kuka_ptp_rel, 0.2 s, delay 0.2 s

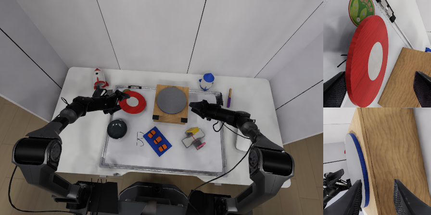R joints -2 113 -61 86 57 -42, 415 -152 111, 38 82 -43, -19 -39 -90, 34. L joints 3 106 -59 -73 38 19, 421 192 95, 47 -57 -67, 43 -52 74, 77. Camera 63 -20 876, 40 2 -92, 9 -100 1

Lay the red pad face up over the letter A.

R: GRIP(33.6)
L: PTP_REL {A1 0.20, A2 1.07, A3 0.94, A4 -1.20, A5 -0.63, A6 2.38}
L: GRIP(79.7)
